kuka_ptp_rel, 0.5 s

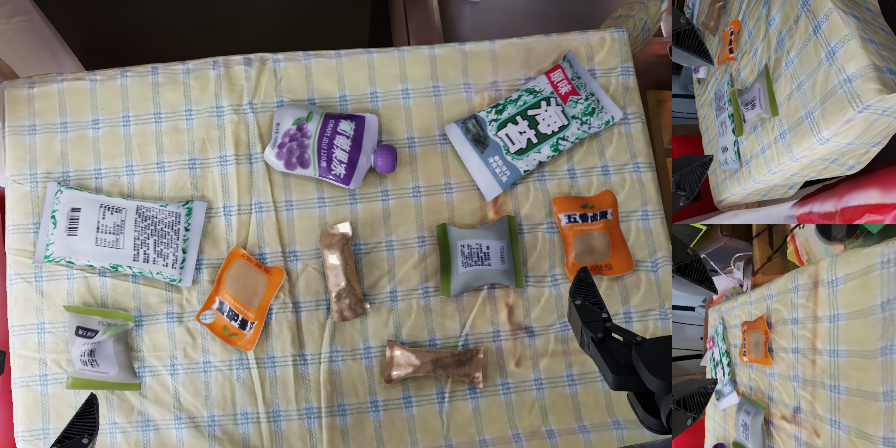R joints 14 -65 60 -127 125 10 57, 246 -213 81, 71 1 -71, -1 100 0, 76. L joints 54 9 19 -126 174 -13 40, 206 271 82, 63 -37 -68, 50 86 0, 79. Camera 154 38 923, 19 -2 -98, -10 -99 0

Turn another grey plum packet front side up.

R: PTP_REL {A1 -5.13, A2 0.28, A3 -1.79, A4 -1.04, A5 -7.94, A6 -8.69, A7 -7.17}
R: GRIP(76.2)
L: GRIP(80.3)
